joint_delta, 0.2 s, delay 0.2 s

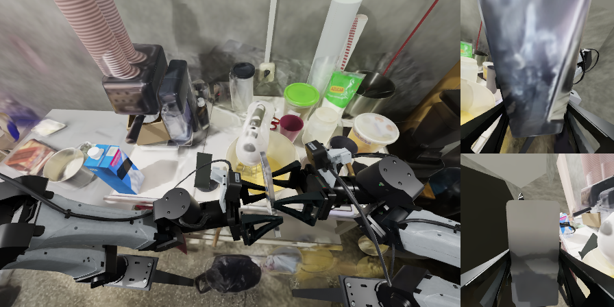R joints 40 70 26 55 -56 33, 150 -51 274, -11 99 10, 90 14 -40, 75. L joints -67 88 29 68 11 -25, 133 -46 239, 19 -97 14, -91 -12 40, 79. Camera -19 9 626, 58 9 -81, 9 -100 -4

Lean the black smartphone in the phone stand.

R500500500500500500496 L500500500500500500493
